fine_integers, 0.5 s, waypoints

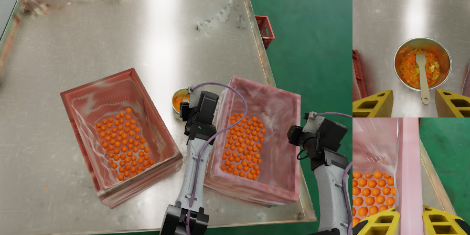R 438 -355 226, 67 -23 -70, -32 -95 0, 14. L 543 56 236, 76 5 -64, 6 -100 0, 41. Camera 147 199 941, 43 -11 -89, -4 -99 10
43801,-35483,22567,27532,-4517,11478,1407,54283,5621,23566,-28238,-879,-13145,4100

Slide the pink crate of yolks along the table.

41905,-30746,22580,28145,-3256,11442,0,49124,9493,28851,-27278,-1880,-14178,4450
